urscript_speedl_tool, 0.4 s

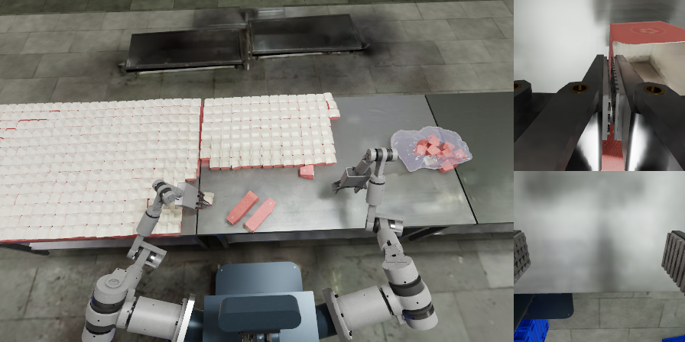R 399 1129 435, 1 100 -4, 100 -1 3, 81. L -255 1193 399, 35 93 9, 10 -13 99, 2. Camera 1256, -1 90 43, 100 1 0

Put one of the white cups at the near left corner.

speedl(in_tool([0.000, 0.000, 0.000, 0.00, 0.00, 0.00]), a=5) # right
rq_move(0) # right
speedl(in_tool([-0.039, -0.165, -0.025, 0.00, -0.04, 0.07]), a=5) # left
rq_move(244) # left
